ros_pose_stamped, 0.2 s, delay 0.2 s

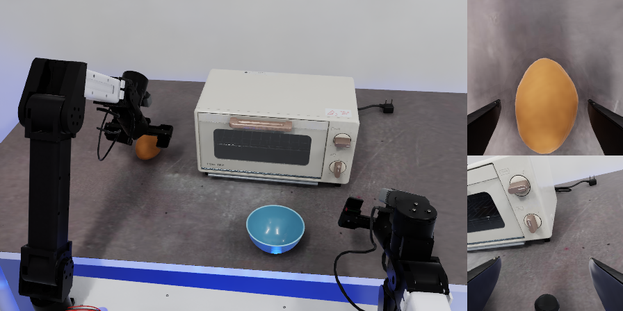R 236 -272 108, 96 17 -22, 11 -96 -26, 88. L 486 260 37, 47 -6 -88, -12 -99 0, 87. Camera -485 -78 734, 80 9 -59, 11 -99 0
right_pose: {position: {x: 0.2359, y: -0.2716, z: 0.1083}, orientation: {x: -0.780, y: 0.038, z: -0.609, w: 0.139}}
right_gripper: {position: 0.0878}
left_pose: {position: {x: 0.4862, y: 0.2603, z: 0.0369}, orientation: {x: 0.968, y: -0.058, z: 0.243, w: 0.016}}
left_gripper: {position: 0.0870}

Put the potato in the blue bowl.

right_pose: {position: {x: 0.2359, y: -0.2716, z: 0.1086}, orientation: {x: -0.779, y: 0.038, z: -0.610, w: 0.139}}
left_pose: {position: {x: 0.4948, y: 0.2579, z: 0.0267}, orientation: {x: 0.967, y: -0.062, z: 0.247, w: 0.018}}
left_gripper: {position: 0.0878}
